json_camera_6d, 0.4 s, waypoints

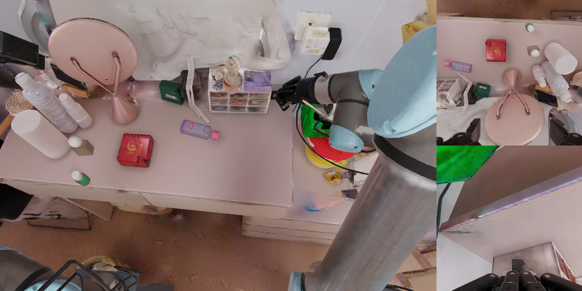R 171 -160 886, -60 -7 79, -55 76 -35, 0. L -325 -134 452, 7 -4 100, -100 -5 7, 88. Camera 771, -3 -43 -90
{"right": {"position": [0.171, -0.160, 0.886], "rotation": [0.578, 0.650, 0.494, -0.550, 0.757, -0.352], "gripper": 0.000}, "left": {"position": [-0.325, -0.134, 0.452], "rotation": [-0.050, 0.998, 0.042, -0.996, -0.053, 0.072], "gripper": 0.088}}

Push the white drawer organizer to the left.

{"right": {"position": [0.141, -0.161, 0.888], "rotation": [0.578, 0.656, 0.486, -0.561, 0.751, -0.348], "gripper": 0.000}, "left": {"position": [-0.325, -0.134, 0.452], "rotation": [-0.050, 0.998, 0.042, -0.996, -0.053, 0.072], "gripper": 0.088}}
